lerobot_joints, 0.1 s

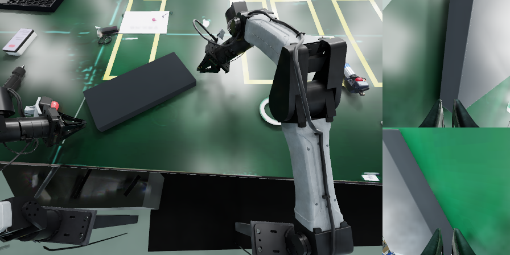R joints 15 150 132 -53 -41 28, 518 -60 38, 6 70 -71, -8 -71 -70, 11. L joints 23 80 31 -21 41 -30, 274 303 44, 49 -51 -71, 49 -51 71, 11. Camera 45 -69 521, 44 6 -90, 6 -100 -3
{"right_j1.pos": 14.6, "right_j2.pos": 150.2, "right_j3.pos": 132.0, "right_j4.pos": -53.5, "right_j5.pos": -41.4, "right_j6.pos": 27.7, "right_grip.pos": 11, "left_j1.pos": 22.6, "left_j2.pos": 80.1, "left_j3.pos": 31.2, "left_j4.pos": -20.7, "left_j5.pos": 41.2, "left_j6.pos": -29.6, "left_grip.pos": 11}

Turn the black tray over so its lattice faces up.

{"right_j1.pos": 15.3, "right_j2.pos": 149.9, "right_j3.pos": 126.8, "right_j4.pos": -48.2, "right_j5.pos": -41.1, "right_j6.pos": 28.5, "right_grip.pos": 10, "left_j1.pos": 20.9, "left_j2.pos": 83.4, "left_j3.pos": 29.2, "left_j4.pos": -13.1, "left_j5.pos": 39.2, "left_j6.pos": -31.7, "left_grip.pos": 10}
